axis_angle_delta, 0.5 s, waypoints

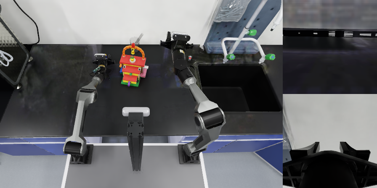R 503 -202 420, 100 -1 -5, 2 99 11, 49. L 718 237 28, 98 -3 -19, 3 100 -1, 52. Camera -199 -12 1038, 50 -2 -87, -1 -100 2

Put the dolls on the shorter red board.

right position: 0.0 0.0 -0.1; rotation: 0.29 0.39 0.87 0.8; gripper: 4.9
left position: 0.4 0.2 -0.2; rotation: 0.98 -0.04 0.19 0.5; gripper: 1.1
